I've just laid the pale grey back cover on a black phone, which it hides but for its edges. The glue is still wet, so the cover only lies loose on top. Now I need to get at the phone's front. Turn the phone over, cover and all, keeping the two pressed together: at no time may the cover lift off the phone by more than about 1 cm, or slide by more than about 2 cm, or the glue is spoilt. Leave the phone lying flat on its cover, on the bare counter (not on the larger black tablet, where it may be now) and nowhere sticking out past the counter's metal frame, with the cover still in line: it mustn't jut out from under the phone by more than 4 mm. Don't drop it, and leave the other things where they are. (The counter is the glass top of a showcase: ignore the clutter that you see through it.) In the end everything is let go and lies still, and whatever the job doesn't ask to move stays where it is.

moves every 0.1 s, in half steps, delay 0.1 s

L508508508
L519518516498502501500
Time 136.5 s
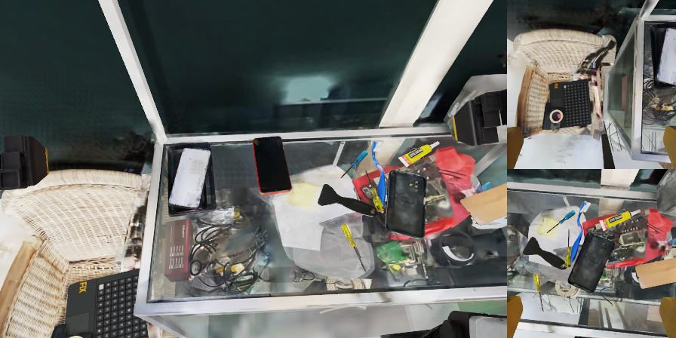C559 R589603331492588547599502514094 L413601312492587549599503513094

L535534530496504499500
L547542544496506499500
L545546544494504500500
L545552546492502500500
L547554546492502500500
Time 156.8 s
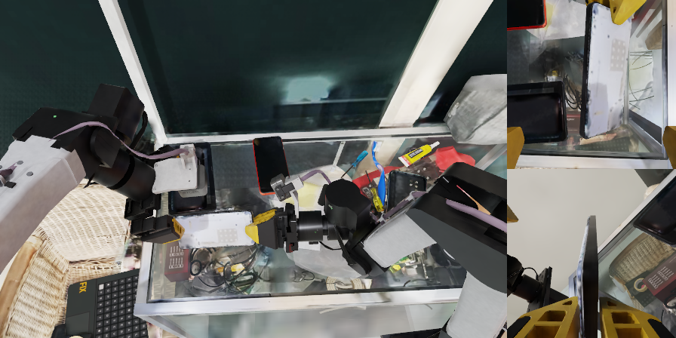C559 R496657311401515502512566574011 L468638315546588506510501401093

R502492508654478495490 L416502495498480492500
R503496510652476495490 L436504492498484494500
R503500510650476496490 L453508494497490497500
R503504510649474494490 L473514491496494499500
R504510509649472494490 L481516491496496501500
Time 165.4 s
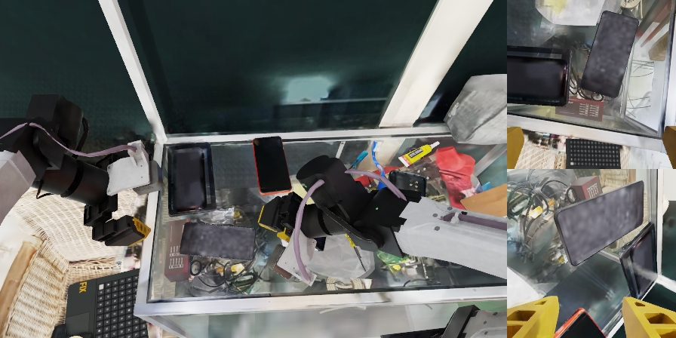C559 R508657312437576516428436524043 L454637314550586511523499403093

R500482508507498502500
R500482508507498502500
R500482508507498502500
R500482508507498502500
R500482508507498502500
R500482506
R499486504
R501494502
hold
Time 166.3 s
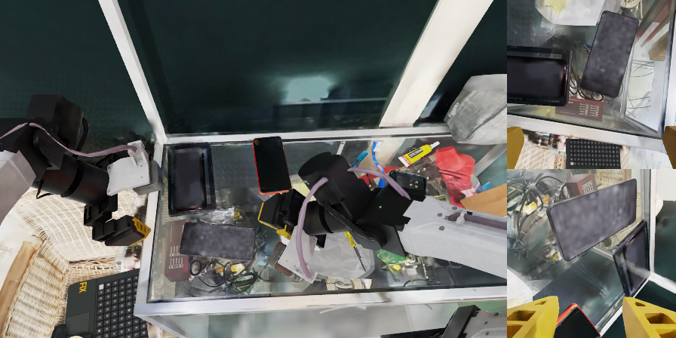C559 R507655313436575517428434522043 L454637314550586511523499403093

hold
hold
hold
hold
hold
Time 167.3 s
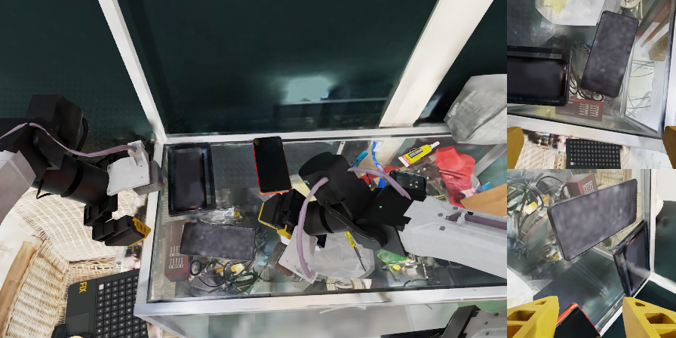C559 R508655313436575517428434522043 L454637314550586511523499403093

hold
hold
hold
hold
hold
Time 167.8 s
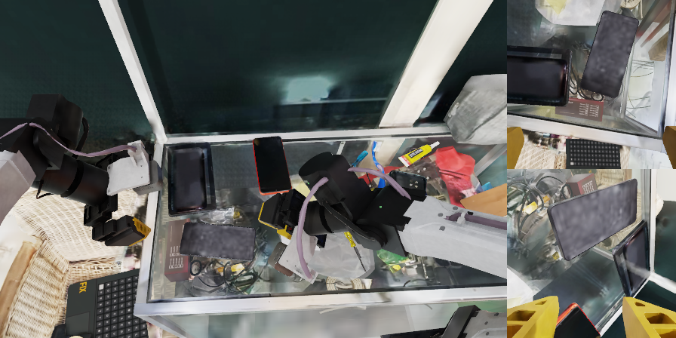C559 R508655313436575517428434522043 L454637314550586511523499403093

done
